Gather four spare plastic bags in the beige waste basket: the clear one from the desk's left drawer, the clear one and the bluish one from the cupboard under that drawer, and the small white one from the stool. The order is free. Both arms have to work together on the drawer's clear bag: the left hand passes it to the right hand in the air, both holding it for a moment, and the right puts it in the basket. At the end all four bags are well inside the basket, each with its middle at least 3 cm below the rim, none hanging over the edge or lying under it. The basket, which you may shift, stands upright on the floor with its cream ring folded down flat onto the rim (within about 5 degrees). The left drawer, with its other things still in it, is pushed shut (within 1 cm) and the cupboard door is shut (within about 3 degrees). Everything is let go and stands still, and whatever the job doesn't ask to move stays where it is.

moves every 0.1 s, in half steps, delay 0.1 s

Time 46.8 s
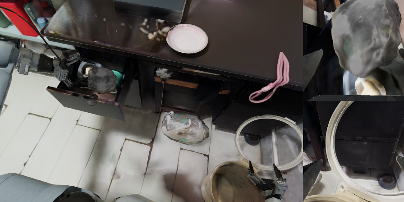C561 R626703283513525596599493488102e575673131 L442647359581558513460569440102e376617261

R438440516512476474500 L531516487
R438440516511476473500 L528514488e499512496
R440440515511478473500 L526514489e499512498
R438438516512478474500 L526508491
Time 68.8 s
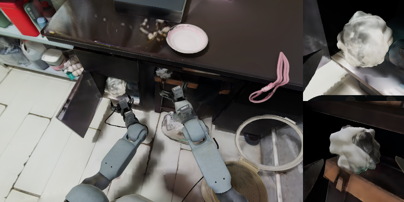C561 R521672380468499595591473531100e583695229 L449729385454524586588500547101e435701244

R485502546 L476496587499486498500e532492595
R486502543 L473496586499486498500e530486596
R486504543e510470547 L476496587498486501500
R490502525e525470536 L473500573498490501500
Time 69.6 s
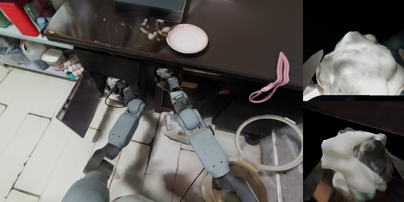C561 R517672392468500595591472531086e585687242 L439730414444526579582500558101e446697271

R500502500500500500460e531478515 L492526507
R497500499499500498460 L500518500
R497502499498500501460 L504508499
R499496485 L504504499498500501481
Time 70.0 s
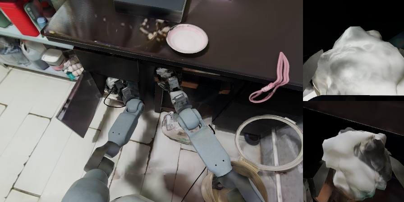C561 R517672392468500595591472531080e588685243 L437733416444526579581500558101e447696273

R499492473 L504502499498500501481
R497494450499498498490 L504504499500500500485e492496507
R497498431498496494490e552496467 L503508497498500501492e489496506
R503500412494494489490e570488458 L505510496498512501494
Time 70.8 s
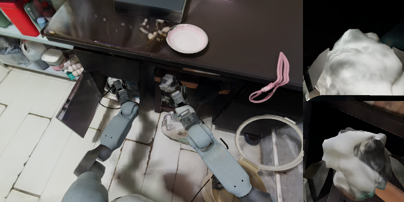C561 R522672363463513592584461539080e607682227 L439732416460524589591499541087e434695268

R540488403487492488490 L505512485496530501500
R560484413487498492490 L505512485496530501500
R569482420486500496490 L505512485498530501500
R578482428484500497490 L505512485498528501500
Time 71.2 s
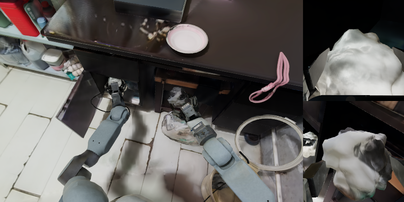C561 R534670346462525589580460545080e621674213 L441732415481524595598500519086e421691262

R582482432484500497490e573424431 L505512485496528501500
R585482434486502496490e570412428 L505512485496530501500
R587482433485502495490 L504512486498530501500
R585482434485502495490 L499512490498516501500
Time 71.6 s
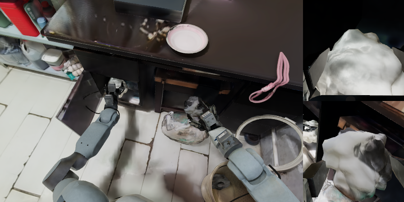C561 R551668332463537585579464550080e633660198 L443732413503524597600500497086e412687260

R588482437486504496490 L494512494
R587484435484504497490 L498512494496500501517
R589486434484504497490e523378405 L498512494496500501517
R590484436486504496490e513372404 L498496494498500501513
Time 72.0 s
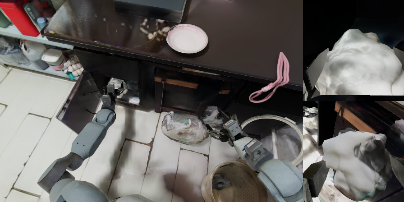C561 R568665318465546581579468552080e639641179 L443733413504525597600500496098e409685259

R592486437485504495490 L501474496
R592486437483506495490 L506474492497486499500
R597484438484506497490 L510480486497474499500
R562488465491506499490 L525490480499472496500
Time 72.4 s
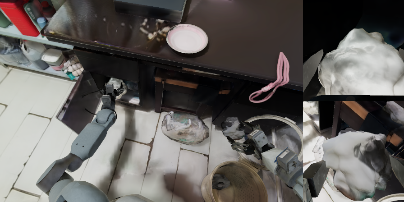C561 R583663306467556576578471555080e639622165 L440732411496528596600501504101e410686258

R527496492497506499490 L523488481499470498500e563542492
L521488482499470498500e570540499
L520488484499470496500
L516488486499470496500
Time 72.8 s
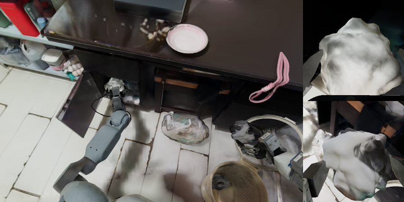C561 R588662304469558575579471555080e637615160 L443733405474531591596501527101e423694256

L518488485499470496500
L517492483497470499500
L515494484497468499500
L511494494499482498500
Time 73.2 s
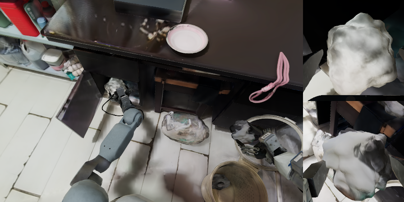C561 R589662304469558576579472554080e637615159 L445733400451534580586501551101e436699259

L508492504
L495492504
L497492503
L497492503
L497492503
L497492503
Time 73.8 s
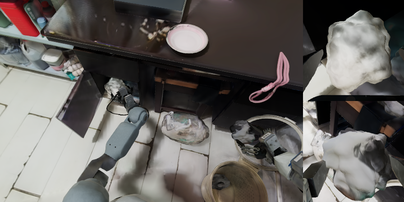C561 R589662304469558576579472554080e637615159 L447733400451535580585500552101e441700260

L499494503
L498496501
hold
hold
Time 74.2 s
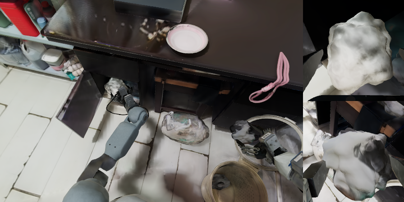C561 R589662304469558576579472554080e637615159 L446732400450534580585500553101e441700260

hold
hold
L494506513500494500500
L487512524500488500500
L488516526499488498500
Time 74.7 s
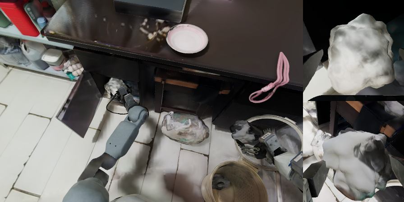C561 R589662304469558576579472554080e637615159 L445732402448534579584500555101e442699262

L487518524499490498500
L489520517500494500500
L491520512
L496514506e492494513
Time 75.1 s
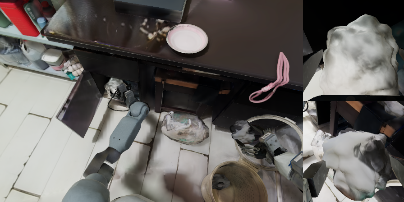C561 R589662304469558576579472554080e637615159 L442735406444534576580500560101e446698268

L501506502e491494510
L503500501500500500474
L502504499499500498474
L502504499500500500481
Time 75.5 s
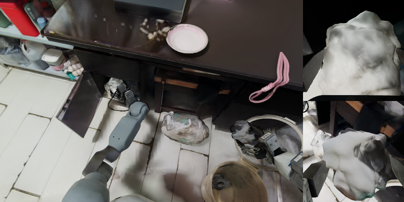C561 R589662304469558576579472554080e637615159 L442736406444534576580500560093e445698269

L502504499500500500484
L500504500500500500484
L500504500500500500484
L500492500
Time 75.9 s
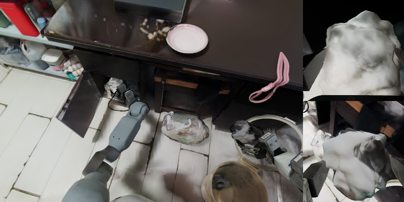C561 R589662304469558576579472554080e637615159 L442736407444534576580500560093e445698269

L500480500
L500470500
L500468500
L500480500
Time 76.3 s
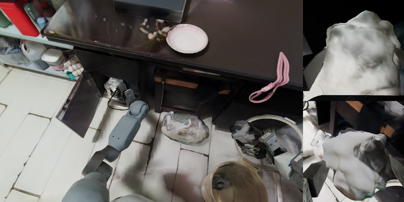C561 R589662304469558576579472554080e637615159 L443732407444534576580500560093e445698269

L500492500
hold
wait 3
L501496461500508500490
L505494424500516500490
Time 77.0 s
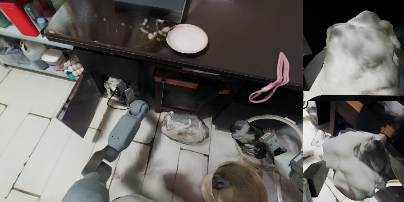C561 R589662304469558576579472554080e637615159 L443730406445534576581500559093e443698267

L508498404500520500490
L513492404500520500490
L515490405500520500490
L517488405499522498490
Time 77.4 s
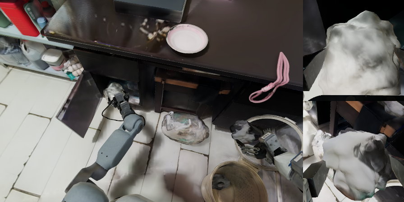C561 R589662304469558576579472554080e637615159 L444729385456534583589500547093e427697247

L530486404498528501490
L543480406498532501490
L563476420498536501490e439460430
L575472431497538503490e447460447
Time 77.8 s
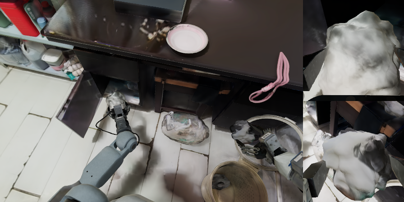C561 R589662304469558576579472554080e637615159 L451727369472535589596501529093e414691233

L579468442495538504490
L584466451495538504490
L588466454496538501490
L587468452494538502490
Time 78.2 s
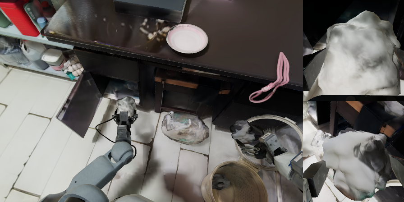C561 R589662304469558576579472554080e637615159 L469720357499538593600504499093e402682228

L585470453495538504490
L586468455497538503490
L585470453495538504490
L585468453495538504490e475472520
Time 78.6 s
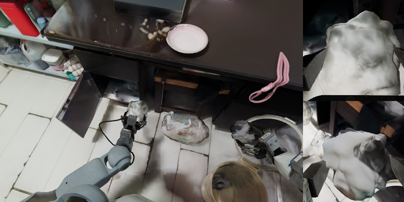C561 R589662304469558576579472554080e637615159 L484715349520541589597507475092e395675230

L586466455494538502490e480476522
L582466456495538504490
L584464455497538503490
L588464454496538501490
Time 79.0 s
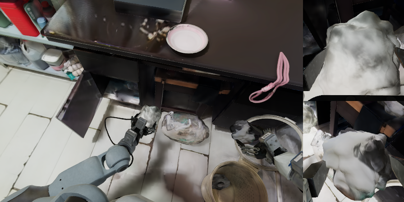C561 R589662304469558576579472554080e637615159 L503708338545546576584508446092e390669238

L591468446496538501490
L592466444497536503490
L595468439497536503490e509500573
L597468438498536501490e516502579
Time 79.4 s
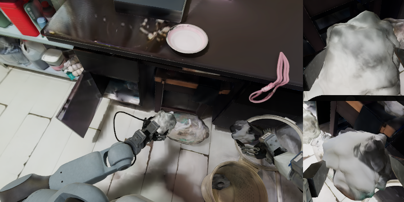C561 R589662304469558576579472554080e637615159 L519704328560550562569507428092e390669247

L593474433499534503490
L592476429496530501490
L593476427496528501490e550534563
L591480427498526501490e549510595
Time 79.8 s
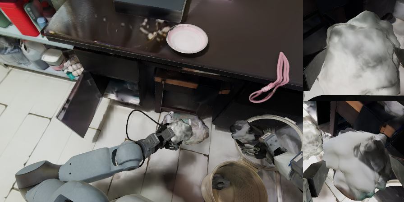C561 R589662304469558576579472554080e637615159 L538700313571554546551506414092e396672260

L589484423500526500490
L588488420498524501490
L587490418499524503490e580490616
L587490422501524502490e589486613
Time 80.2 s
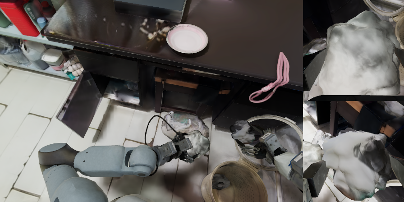C561 R589662304469558576579472554080e637615159 L555697297577555532536504407092e408674279

L585492423501524502490
L583494424499522503490
L583494424499522503490e612488577
L584492425501522502490e616482569
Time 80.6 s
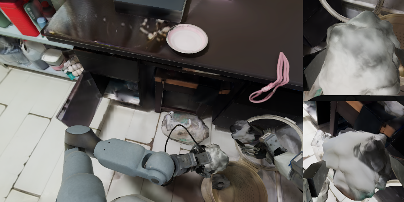C561 R589662304469558576579472554080e637615159 L572695281581556518520502402092e428673296

L585494427501522502490
L584494425499522503490
L582498426498520505490e617476537
L583500430499520504490e618468532
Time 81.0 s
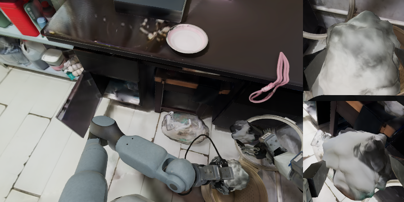C561 R589662304469558576579472554080e637615159 L591694262581558502502500400092e454671306

L573530444501518508490
L560560455501514515490
L534590477503506520490e568478506
L515600495504502522490e551476507
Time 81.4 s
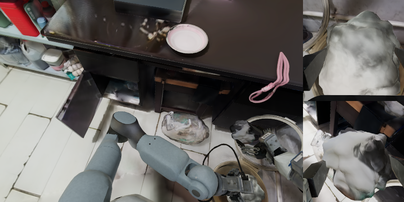C561 R589662304469558576579472554080e637615159 L602701251577564493492499400092e471668308

L505606509504500524490
L506604506504500522490
L504604505504500522490e545486497
L501608502502500523490e551480499
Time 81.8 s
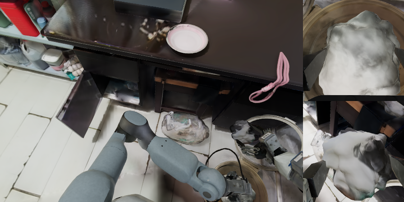C561 R589662304469558576579472554080e637615159 L604721251566575494492499400092e480666308

L503604509504500522490
L503604509506498521490
L505604507504498522490
L501608502502500523490e530526466
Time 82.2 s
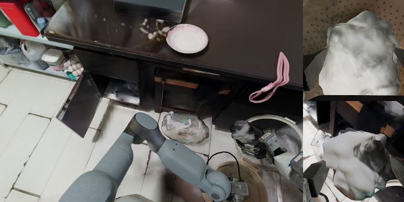C561 R589662304469558576579472554080e637615159 L605740251555584495491500400092e489665305

L491578510502500518490e510522480
L471566521504496518490
L476540523507498513490
L476540523507498513490
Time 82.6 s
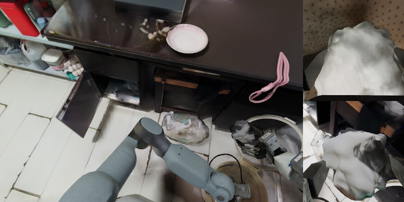C561 R589662304469558576579472554080e637615159 L608747248552585493490497401092e493668301

L476540523507498513490
L476538523507498513490
L476538523507498513490
L476538523507498513490
L475546524505498509490
L475552524505498509490
L475554524506498511490
L500500500500500500490
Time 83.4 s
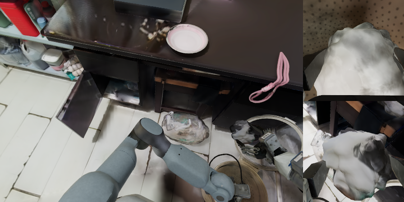C561 R589662304469558576579472554080e637615159 L609747247553584492490497401092e492669301

L500500500
L497506503
L498506501
L497506503501500502514
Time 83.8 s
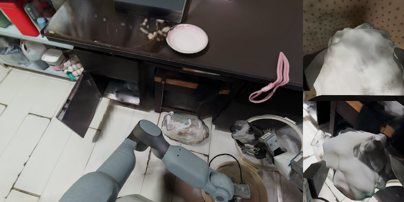C561 R589662304469558576579472554080e637615159 L608747247553584492490497400092e491671300

L497506503501500502511e509486507
L497506503503500501509e509486507
L499504503e509486507
Le509486507
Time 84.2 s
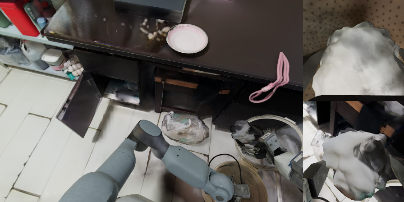C561 R589662304469558576579472554080e637615159 L608748248553585493490497400101e491671300

Le510484509
Le510484509
Le510484509
Le510484509
Le510484509
Le510484509
L500490500
L498480501
L497468497
L499464496
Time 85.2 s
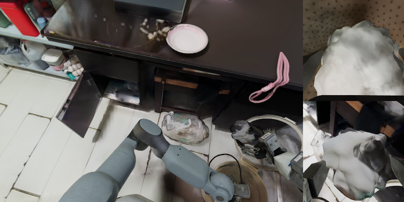C561 R589662304469558576579472554080e637615159 L607745248552585493491498400101e492668301

L497456497
L495448498
L495444498e513446529
L495442498e513444529
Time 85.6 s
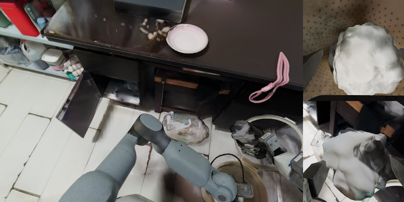C561 R589662304469558576579472554080e637615159 L606738248552585493491497400101e493663305

L498464501
L501484496
L501496496
L501498496
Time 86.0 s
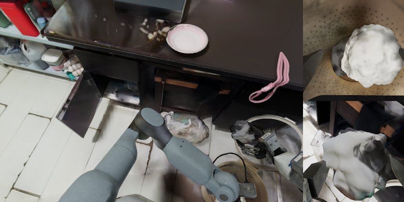C561 R589662304469558576579472554080e637615159 L606732248553585493491498400101e494657308

L501498496
L501498496
L499498496
hold
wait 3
